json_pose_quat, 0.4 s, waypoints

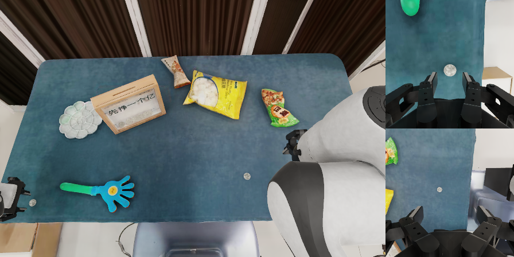R 339 -240 330, 3 -1 -100, -100 -4 -3, 85. L 314 575 51, 1 1 -100, -100 5 -1, 40. Camera 210 -23 892, 39 2 -92, -1 -100 -2
{"right": {"position": [0.339, -0.240, 0.330], "rotation": [0.007, -0.721, 0.693, -0.012], "gripper": 0.085}, "left": {"position": [0.314, 0.575, 0.051], "rotation": [0.007, -0.688, 0.725, -0.002], "gripper": 0.040}}

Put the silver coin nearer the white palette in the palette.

{"left": {"position": [0.315, 0.575, 0.016], "rotation": [0.008, -0.688, 0.725, -0.003]}}
